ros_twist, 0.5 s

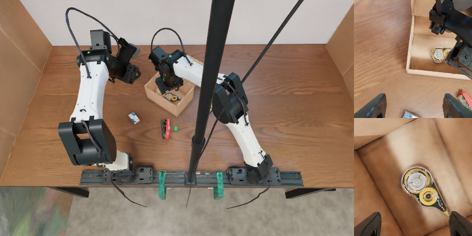R 381 99 106, 25 12 -96, 48 -88 2, 58. L 347 228 257, 51 -33 -79, -51 -86 3, 50. Camera -182 41 890, 46 2 -89, 1 -100 -2

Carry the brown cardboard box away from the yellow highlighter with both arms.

right_twist: {linear: {x: -0.085, y: -0.067, z: 0.005}, angular: {x: -0.05, y: -0.25, z: -1.26}}
right_gripper: {position: 0.046}
left_twist: {linear: {x: 0.118, y: -0.045, z: -0.154}, angular: {x: 0.07, y: 0.11, z: -0.13}}
left_gripper: {position: 0.042}
